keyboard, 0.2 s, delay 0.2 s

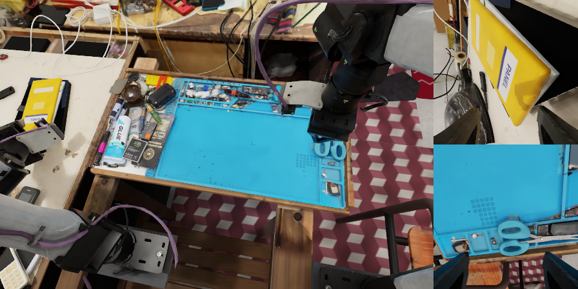R 180 439 228, 0 100 0, 32 0 95, 58. L -536 506 279, -35 48 80, 20 88 -44, 45. Camera 558, -7 91 40, 100 8 0

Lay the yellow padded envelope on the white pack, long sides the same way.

R> x1 L> d8 r38 s11 i2 q2 j1 z19
